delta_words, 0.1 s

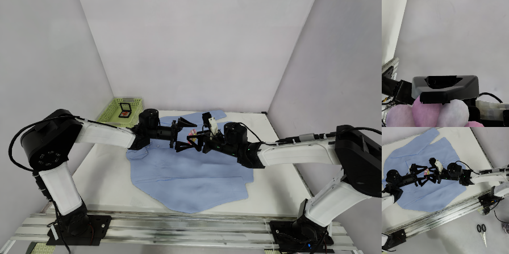R 19 448 454, -81 21 54, -58 -35 -74, 55. L 14 443 451, 99 12 -1, 11 -93 34, 88. Camera 652, 1 66 75, 100 -2 0

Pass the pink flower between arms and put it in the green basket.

R left 1 up 19 tipaway 2 tipleft 2 close 4 L away 3 ccw 1 close 9
